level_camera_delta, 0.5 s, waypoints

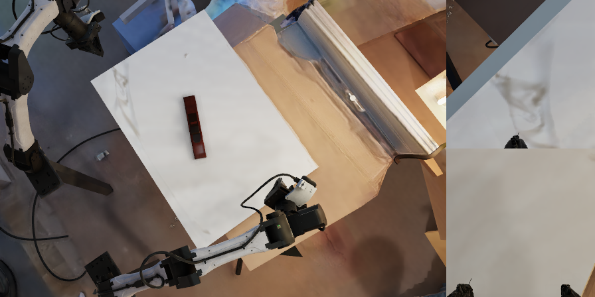R 174 1294 124, 8 72 69, 81 36 -47, 42. L -378 1318 536, 46 81 -36, 87 -50 -2, 0. Camera 1406, 0 98 18, 100 0 0

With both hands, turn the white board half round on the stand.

R512536491503503506499 L507517508497497513500
